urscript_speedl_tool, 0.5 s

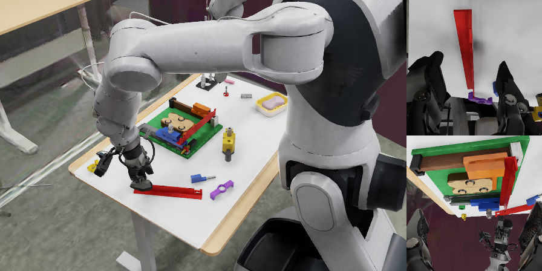R 18 718 1194, -25 93 -28, 73 -1 -68, 108. L -168 835 795, 25 97 -2, 12 -1 99, 55. Camera 883, 0 64 77, 100 0 0

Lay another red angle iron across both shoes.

speedl(in_tool([0.000, 0.000, 0.000, 0.00, 0.00, 0.00]), a=5) # right
rq_move(25) # right
speedl(in_tool([-0.079, -0.001, 0.033, 0.01, -0.01, -0.01]), a=5) # left
rq_move(198) # left
